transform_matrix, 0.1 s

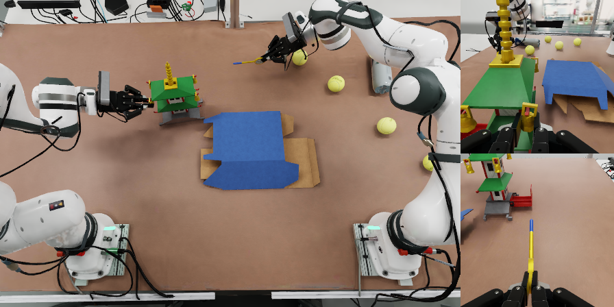R 687 -111 112, -13 82 -56, 99 15 -1, 7. L 445 323 171, 14 -93 -34, -99 -15 0, 19. Camera -81 21 1039, 35 1 -94, 0 -100 -1
right matrix: -0.074 0.988 -0.133 0.687 0.555 0.151 0.818 -0.111 0.829 -0.013 -0.559 0.112; gripper: 0.007
left matrix: 0.048 -0.989 0.142 0.445 -0.335 -0.150 -0.930 0.323 0.941 -0.003 -0.339 0.171; gripper: 0.019

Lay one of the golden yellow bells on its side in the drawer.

right matrix: -0.074 0.988 -0.132 0.687 0.556 0.151 0.817 -0.111 0.828 -0.013 -0.561 0.112; gripper: 0.000
left matrix: 0.042 -0.990 0.136 0.444 -0.336 -0.142 -0.931 0.325 0.941 -0.007 -0.338 0.173; gripper: 0.000
